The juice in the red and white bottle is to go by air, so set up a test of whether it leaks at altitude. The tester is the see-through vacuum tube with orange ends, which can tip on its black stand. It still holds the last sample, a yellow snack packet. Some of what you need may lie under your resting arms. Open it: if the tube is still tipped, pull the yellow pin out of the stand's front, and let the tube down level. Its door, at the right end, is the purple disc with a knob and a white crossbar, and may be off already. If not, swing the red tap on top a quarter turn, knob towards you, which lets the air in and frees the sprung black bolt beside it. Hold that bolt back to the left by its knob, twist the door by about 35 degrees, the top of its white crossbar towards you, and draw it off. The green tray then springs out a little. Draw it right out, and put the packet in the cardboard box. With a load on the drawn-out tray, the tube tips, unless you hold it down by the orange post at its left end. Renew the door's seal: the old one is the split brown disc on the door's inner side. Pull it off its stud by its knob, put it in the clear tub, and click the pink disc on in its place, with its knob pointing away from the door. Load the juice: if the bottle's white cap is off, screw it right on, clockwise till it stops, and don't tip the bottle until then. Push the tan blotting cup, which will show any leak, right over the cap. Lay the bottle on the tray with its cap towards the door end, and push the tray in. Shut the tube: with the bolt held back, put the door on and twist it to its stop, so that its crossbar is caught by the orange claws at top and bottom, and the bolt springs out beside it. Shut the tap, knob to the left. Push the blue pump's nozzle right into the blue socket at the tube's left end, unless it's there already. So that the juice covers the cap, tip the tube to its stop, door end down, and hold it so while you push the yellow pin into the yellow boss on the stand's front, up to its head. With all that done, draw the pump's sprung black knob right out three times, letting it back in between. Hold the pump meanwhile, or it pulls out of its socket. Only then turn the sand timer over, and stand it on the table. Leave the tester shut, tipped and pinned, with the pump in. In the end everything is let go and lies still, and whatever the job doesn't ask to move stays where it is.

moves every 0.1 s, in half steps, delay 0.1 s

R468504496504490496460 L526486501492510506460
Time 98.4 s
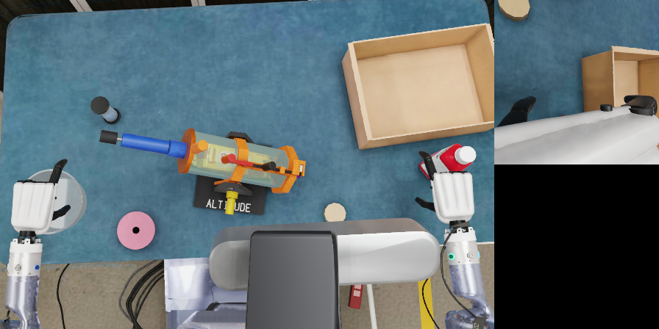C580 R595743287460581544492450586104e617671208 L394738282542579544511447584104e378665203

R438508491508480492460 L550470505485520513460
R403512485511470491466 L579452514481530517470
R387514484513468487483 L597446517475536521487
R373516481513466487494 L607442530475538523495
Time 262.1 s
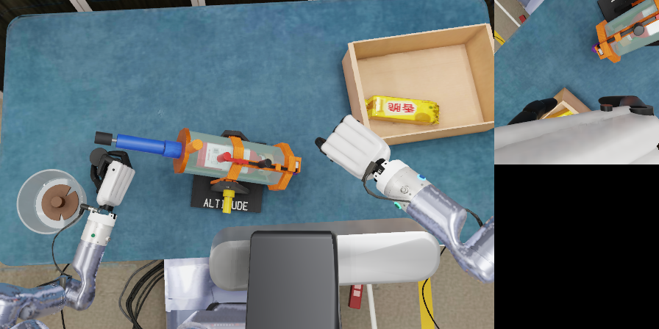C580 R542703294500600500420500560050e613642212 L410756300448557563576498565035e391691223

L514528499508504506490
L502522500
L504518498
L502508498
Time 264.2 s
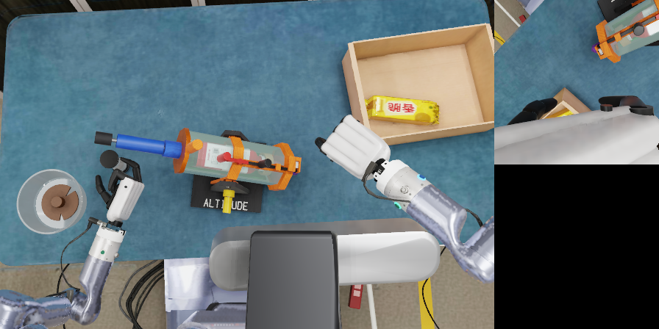C580 R542703294500600500420500560050e613642212 L412750293448551569579499561061e390692219

L420474490500498502500
L454490492
L484494497
hold
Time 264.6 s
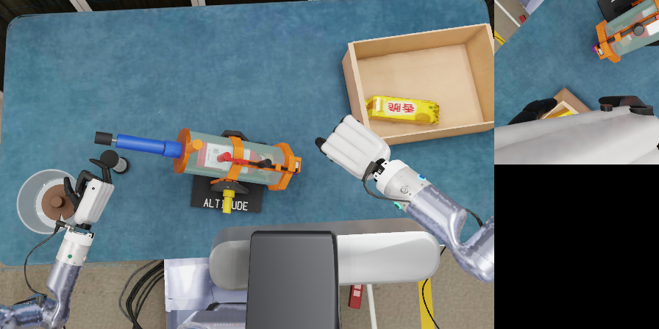C580 R542703294500600500420500560050e613642212 L399746291446550568578500562061e385685217

hold
hold
hold
hold
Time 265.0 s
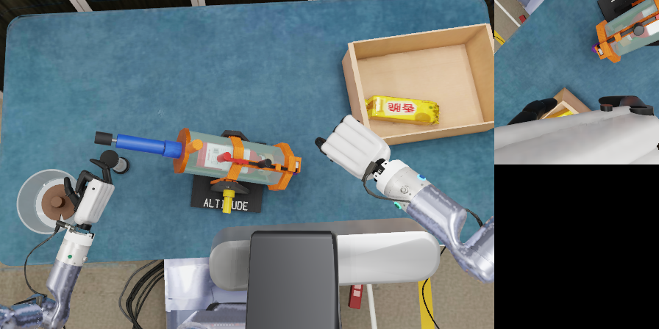C580 R542703294500600500420500560050e613642212 L399745291446550568578500562061e385685217

hold
hold
hold
hold
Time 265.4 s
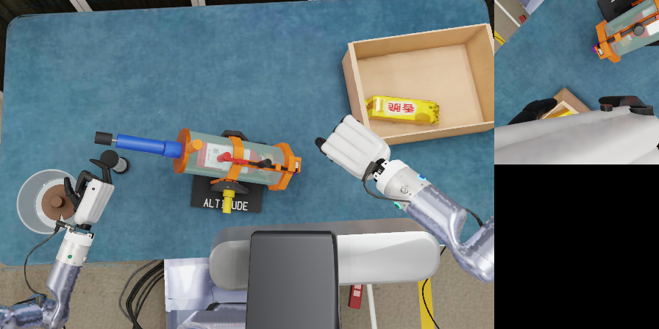C580 R542703294500600500420500560050e613642212 L399745291446550568578500562061e385685217

hold
hold
hold
hold
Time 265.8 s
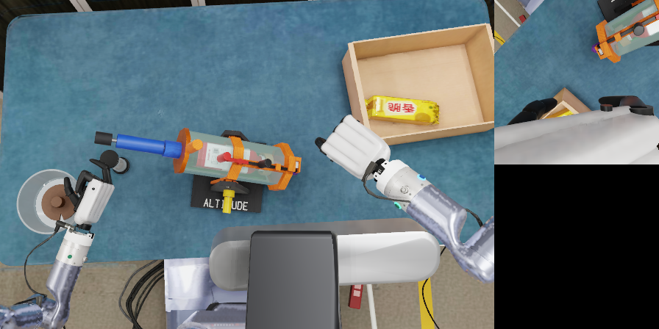C580 R542703294500600500420500560050e613642212 L399745291446550568578500562061e385685217

done
